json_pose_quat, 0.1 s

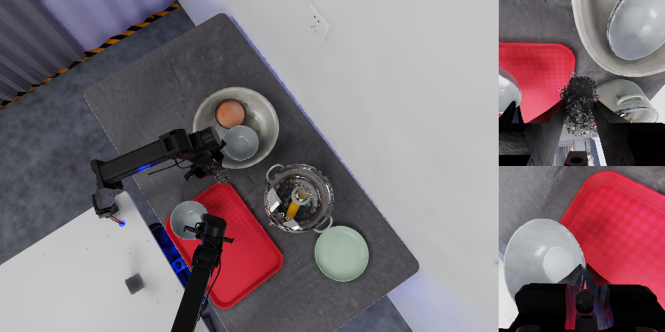R 288 23 100, 9 48 -87, 59 -73 -34, 4. L 424 155 206, 18 -33 -93, 98 12 15, 33. Camera 394 -107 1300, 11 18 -98, 82 -57 -1
{"right": {"position": [0.288, 0.023, 0.100], "rotation": [0.222, -0.922, -0.292, -0.119], "gripper": 0.004}, "left": {"position": [0.424, 0.155, 0.206], "rotation": [0.182, 0.659, 0.727, -0.061], "gripper": 0.033}}

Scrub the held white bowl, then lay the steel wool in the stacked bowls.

{"right": {"position": [0.276, 0.016, 0.087], "rotation": [0.223, -0.925, -0.288, -0.111], "gripper": 0.000}, "left": {"position": [0.487, 0.187, 0.177], "rotation": [0.187, 0.570, 0.800, -0.008], "gripper": 0.000}}
